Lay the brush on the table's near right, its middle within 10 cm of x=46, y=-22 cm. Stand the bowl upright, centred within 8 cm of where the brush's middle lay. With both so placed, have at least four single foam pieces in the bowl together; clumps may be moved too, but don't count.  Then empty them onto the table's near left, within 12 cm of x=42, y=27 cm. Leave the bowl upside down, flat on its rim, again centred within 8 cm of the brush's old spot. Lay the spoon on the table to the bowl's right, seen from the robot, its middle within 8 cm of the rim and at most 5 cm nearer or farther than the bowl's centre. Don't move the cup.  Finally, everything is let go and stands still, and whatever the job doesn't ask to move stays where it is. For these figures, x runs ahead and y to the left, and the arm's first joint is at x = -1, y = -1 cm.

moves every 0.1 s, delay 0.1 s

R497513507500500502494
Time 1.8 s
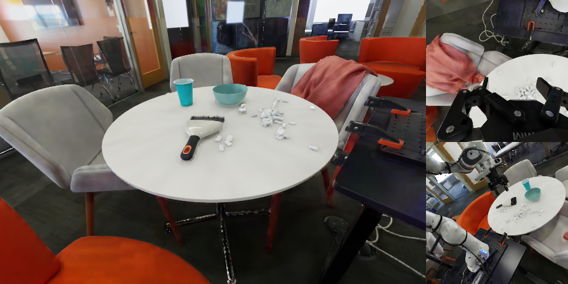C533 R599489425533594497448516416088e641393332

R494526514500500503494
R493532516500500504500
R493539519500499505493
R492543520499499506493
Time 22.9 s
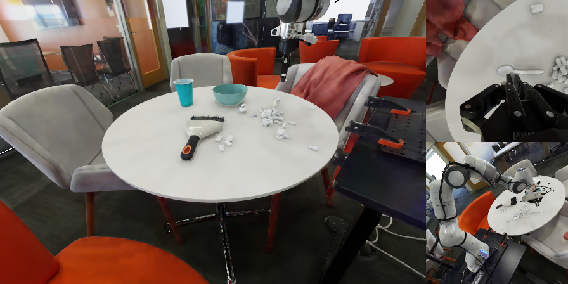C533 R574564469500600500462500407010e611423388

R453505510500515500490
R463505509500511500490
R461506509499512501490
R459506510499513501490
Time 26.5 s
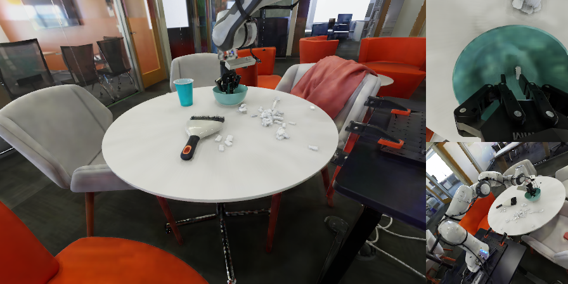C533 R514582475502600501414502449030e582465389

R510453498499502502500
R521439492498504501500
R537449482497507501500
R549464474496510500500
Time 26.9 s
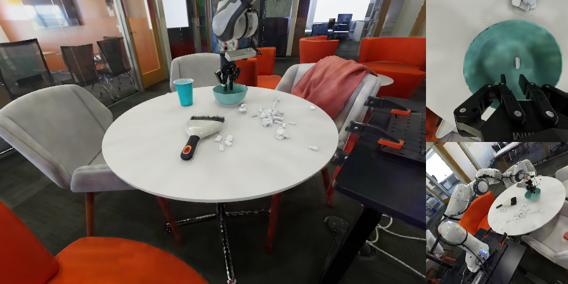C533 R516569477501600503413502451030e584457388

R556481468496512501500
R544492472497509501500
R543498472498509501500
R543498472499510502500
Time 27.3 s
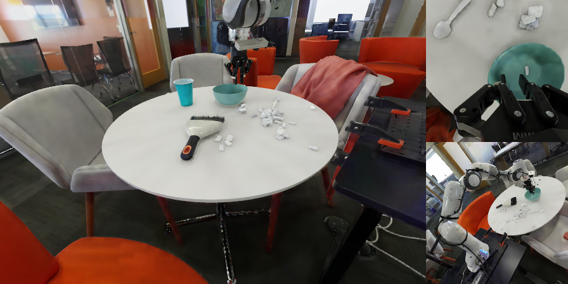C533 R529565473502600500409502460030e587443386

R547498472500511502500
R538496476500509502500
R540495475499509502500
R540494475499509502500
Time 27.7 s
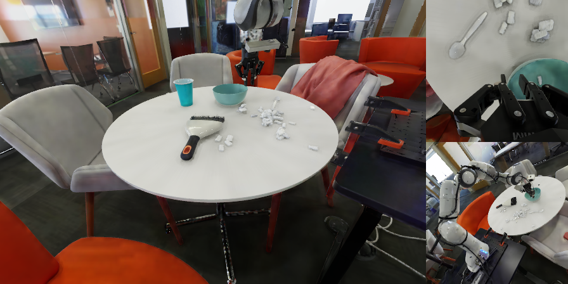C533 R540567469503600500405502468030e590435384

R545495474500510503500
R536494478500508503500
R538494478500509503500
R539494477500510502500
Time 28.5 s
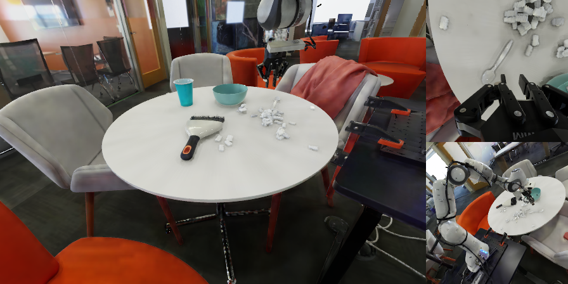C533 R563567461502600499401502486030e597424381

R543495476501510502500
R534494480501508502500
R535493480501508502500
R536493480501509503500
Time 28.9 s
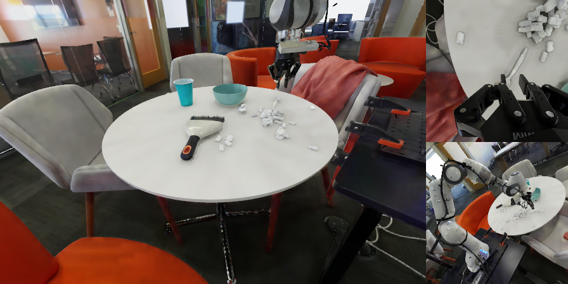C533 R574568457503600499400503494030e601420379

R541494478501511503500
R533493481501508502500
R534493481501508502500
R535493481501509502500
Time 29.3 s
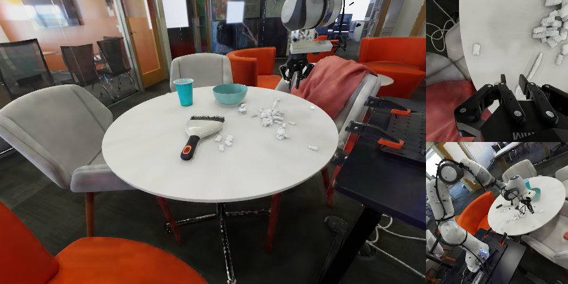C533 R586568453502600499400502503030e605417378

R540494479501510502500
R532494483501508502500
R531501484501508502500
R527507485502507503500
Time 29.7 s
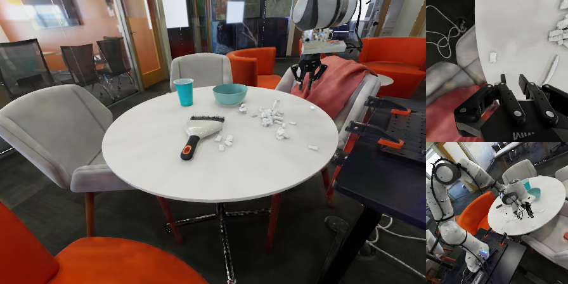C533 R597569449502600498401503513030e608415378

R525511486502507503500
R522512487502505502500
R515509491501502502500
R508511494
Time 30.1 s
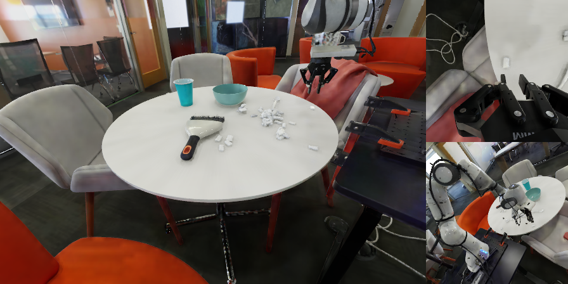C533 R604572445502600498402502521030e610415380

R502513497
R501514499502498502500
R500515499502498501500
R501514500502498501500
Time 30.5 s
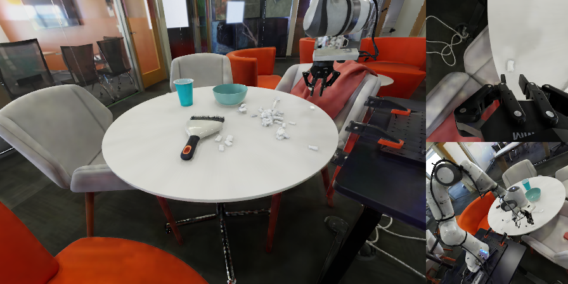C533 R605575444501600499403502522030e611416381

R500513501502498501500
R500512502501497502500
R500511503501497502500
R499508504501498502500
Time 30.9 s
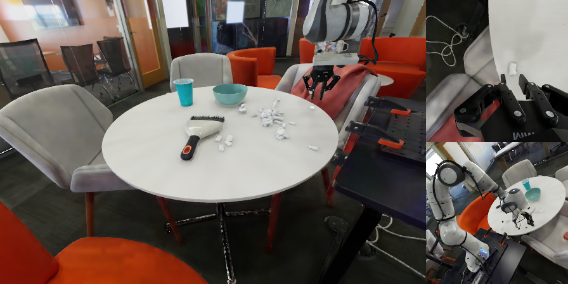C533 R606578443502600498402502522030e611418383

R499505504502498502500
R497504504502498502500
R497503504502497502500
R498502503502497501500
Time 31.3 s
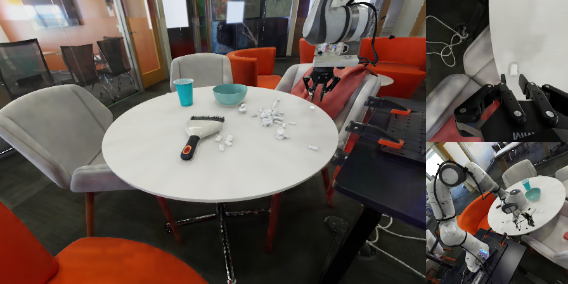C533 R606579443501600499403502522030e611419384

R498502503501498501500
R498502503
R498502503
R498502503
R498502503
R499502502
R499502502
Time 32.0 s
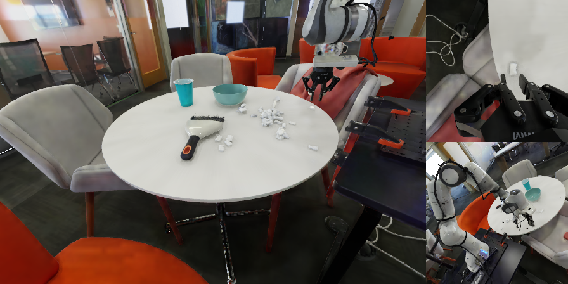C533 R606580444501600499402501521030e611419384

hold
hold
hold
hold
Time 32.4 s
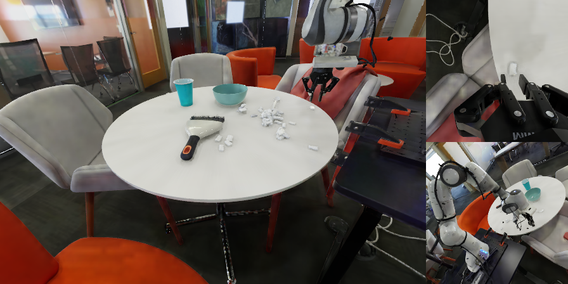C533 R606580444501600499402501521030e611420385

R499502500501498501500
R498505499501496501500
R497507497501495500500
R498506497500496500500
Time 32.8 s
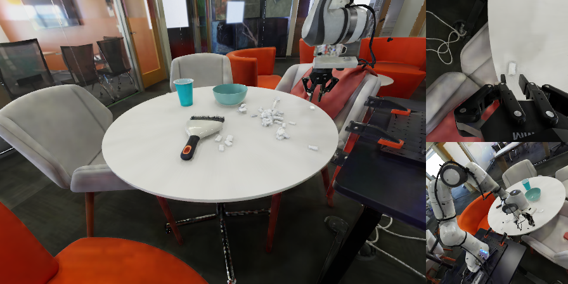C533 R605581444500600500402500518030e611420386

R497507497500496500500
R496507497500496500500
R496507498500495500500
R498509499500496500500
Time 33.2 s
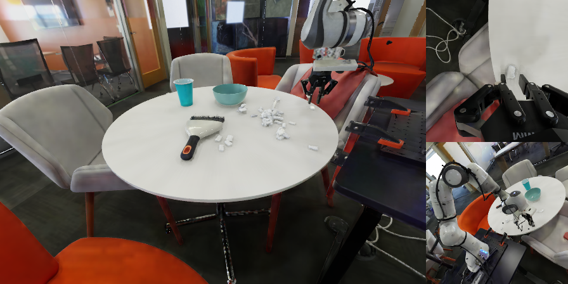C533 R604583443500600500401500514030e611421387

R499510500
R500510500
R501509501
R500508501
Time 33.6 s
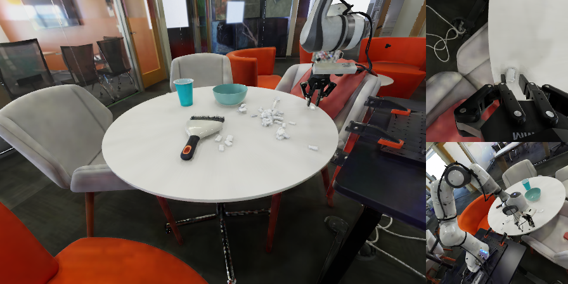C533 R604585443500600500401500512030e611423388

R500507501
R500506501
R500505500
R500505500
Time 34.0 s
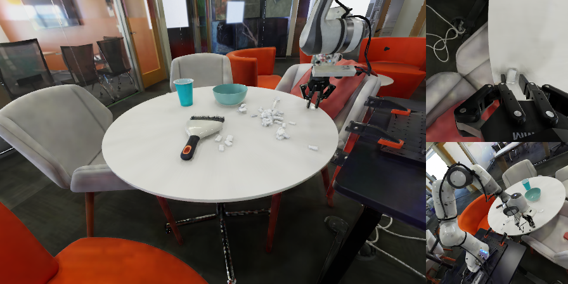C533 R604587443500600500401500512030e611425390

R500505500
R500505500
R500506500
R500500500
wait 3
R500500500500500500470
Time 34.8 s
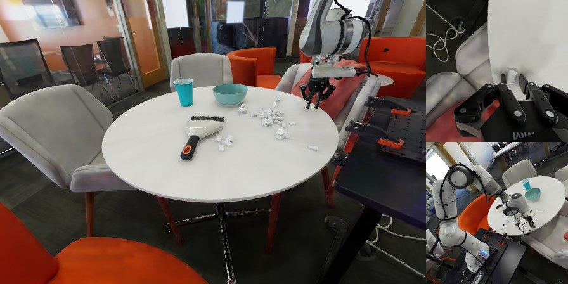C533 R604588443500600500401500512030e611425390

R500500500500500500470
R500500500500500500473
R500498498500500500483
R500498498500500500488
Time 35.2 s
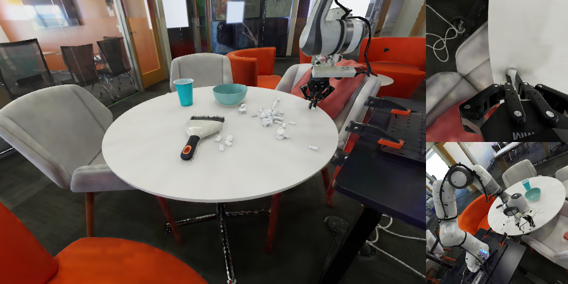C533 R604588443500600500401500512012e611424390

R500498498500500500488
R501498498500500500488
R501498498
R501498498
R501498498
R501498498
R501484498
R501470498
R501450498
R501434495
R500431492
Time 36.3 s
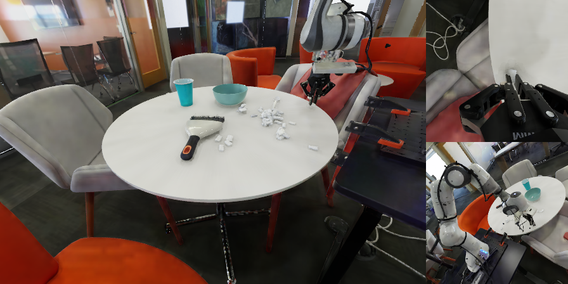C533 R604580445499600502401499512012e612420385

R499436489
R499455486497501500490
R501474486497502499490
R502488487497502499490
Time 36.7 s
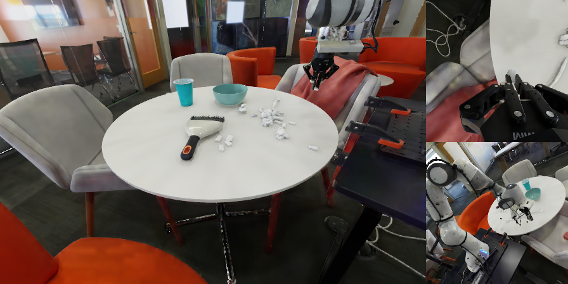C533 R603565445498600502401498510012e614411376

R502495490498502498490
R502496492498502498490
R501496494498502498490
R501495495498502498490
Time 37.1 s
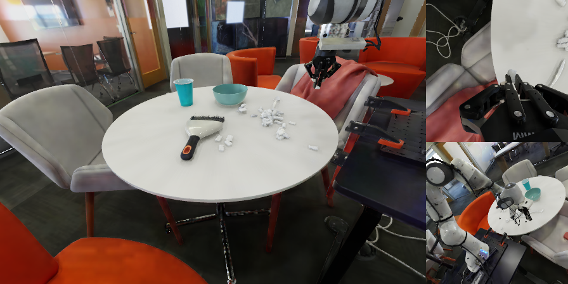C533 R604565444498600501401498510012e615410375

R501495495
R501495495
R500495495
R500495495
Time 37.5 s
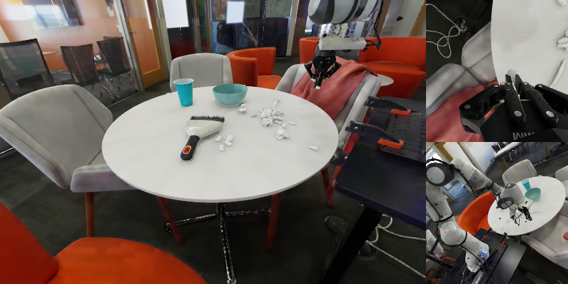C533 R604565444499600501401499511012e615410375

R499495496
R500495497
R500495497
R500495498
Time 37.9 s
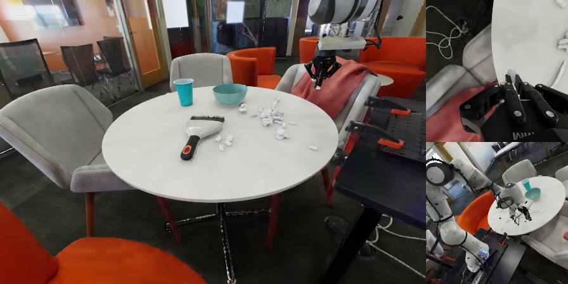C533 R604565443500600500401500511012e614409374

R500496498
R500496498
R500497498
R499497498
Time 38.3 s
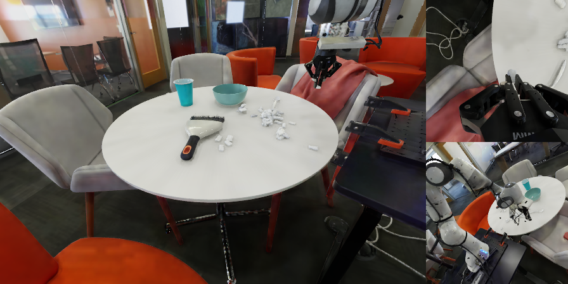C533 R604565443500600500401500512012e614409374

R500497498
R500498498
R500498498
R500498498
R500498498
R500498498
R486498504
R472498510
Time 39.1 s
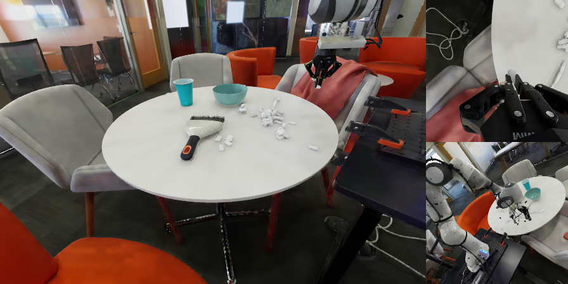C533 R603564443500600500401500512012e614409373

R468498513
R462500519500501500490
R460503522
R458506526
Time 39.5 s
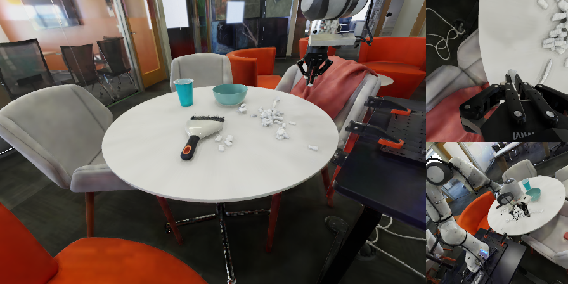C533 R593561445499600500401499513012e611409373

R469510523
R468512524500501499490
R466513524
R460512526
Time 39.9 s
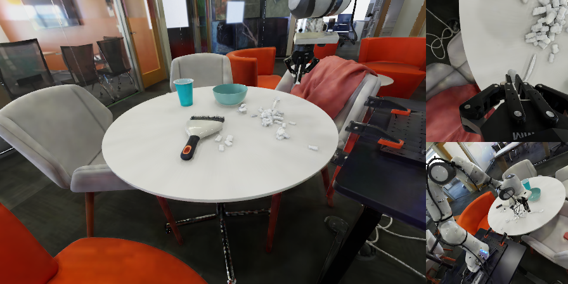C533 R582561450499600500401499513012e607412373

R466512522
R464513523500501499490
R462513524
R457513526
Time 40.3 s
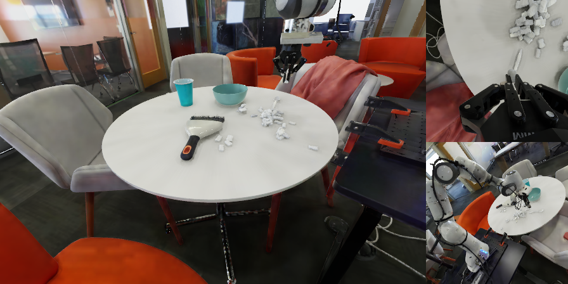C533 R572560454498600500401498514012e603415375

R465513522
R463514522500501499490
R461515523
R456515525
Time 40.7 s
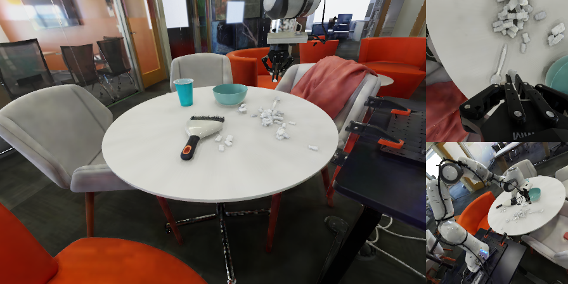C533 R561560459499600500401498515012e598419376

R464515521
R462516522499501499490
R460517522
R455516525
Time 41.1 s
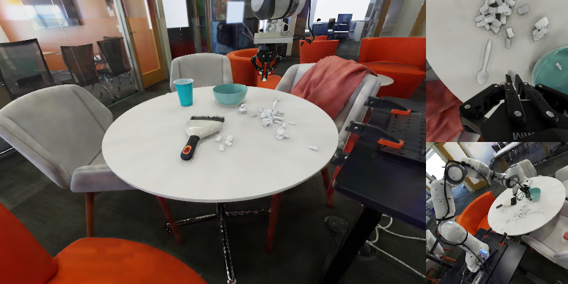C533 R551559464499600500401499516012e594424378

R463517521
R461518521500501499490
R459518521
R453518523
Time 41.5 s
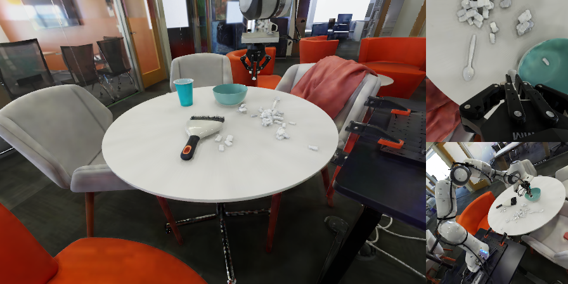C533 R541559469499600500401499517012e590431380

R461518519
R460523520
R459529520499501500490
R455532522
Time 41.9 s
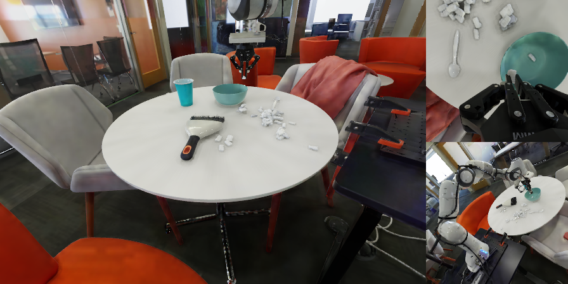C533 R530559473500600501402500518012e586439383

R459545520
R465556517
R474558514
R482562510
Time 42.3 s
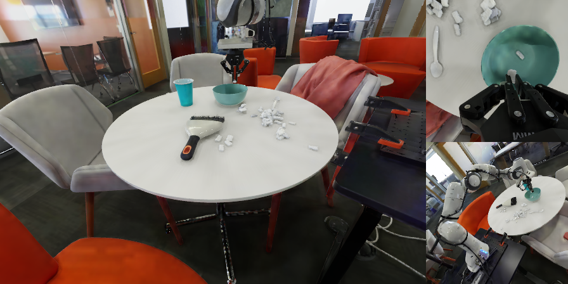C533 R521567477501600501402501518012e583452386

R488563508
R492549506498500502518
R494536504498500502518
R495524503499500502518
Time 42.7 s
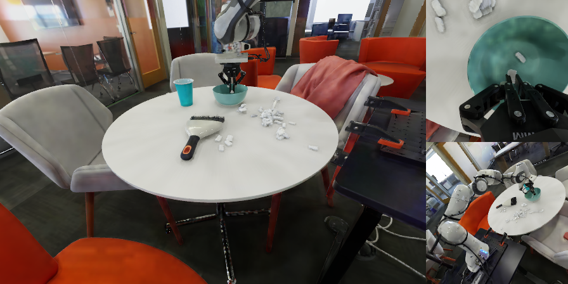C533 R519578479502600501402502518020e581463388

R495517501498501503510
R495515499498501502500
R496516498498500502500
R497517497498500502500
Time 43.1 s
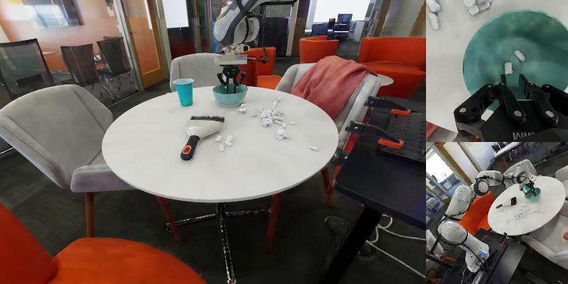C533 R518578480501600502402501518030e581465389

R498518497498500502500
R498518497497500502500
R498518497497500502500
R498518497497500502500
R498502497498500502500
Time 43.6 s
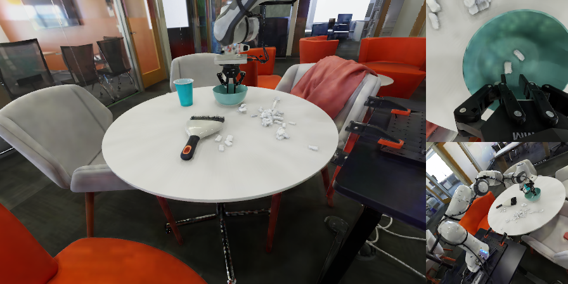C533 R518578480501600502402501518030e581464389

R498486496498500502500
R495466488
R493448478
R490454461497500501509
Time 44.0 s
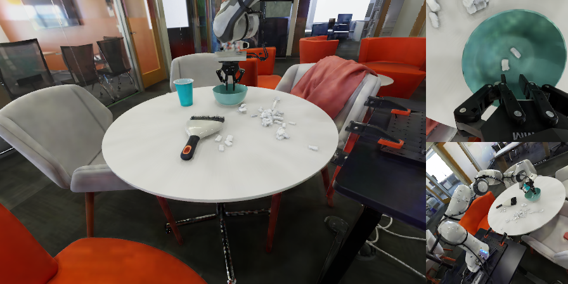C533 R516571481500600503402499518030e581460387

R489468447497501500509
R489484439497501499507
R496497450497501499500
R496503453498501500506
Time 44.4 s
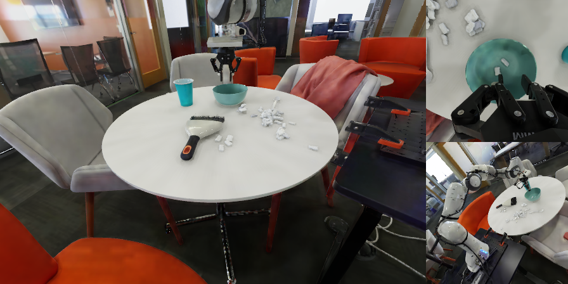C533 R510561468500600501402500519039e580449382

R496504456499501500506
R493503453
R495502461
R493501459500501501506
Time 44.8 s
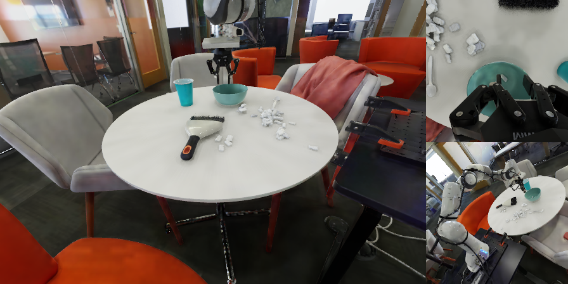C533 R507561457501600500402501519046e578443376

R492500457500501501506
R490500453
R493501462
R493501460501501501506
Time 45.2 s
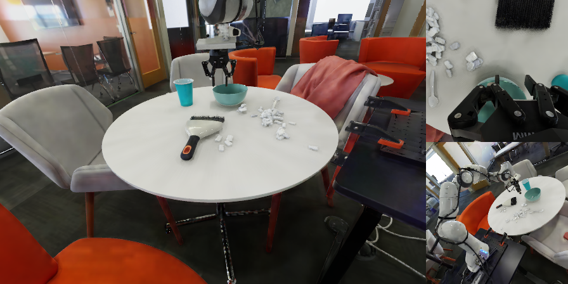C533 R503560446501600499402501520052e577439371

R492500459501502502506
R491500454501502502505
R494500463
R493500461500501501506
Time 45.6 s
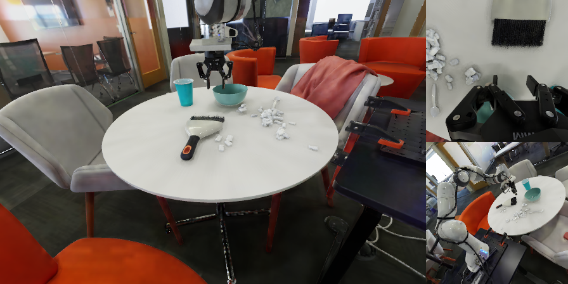C533 R498560435501600500402501521058e575435366

R492500459500501501506
R490500455500501501505
R493500464
R492500462500501501506
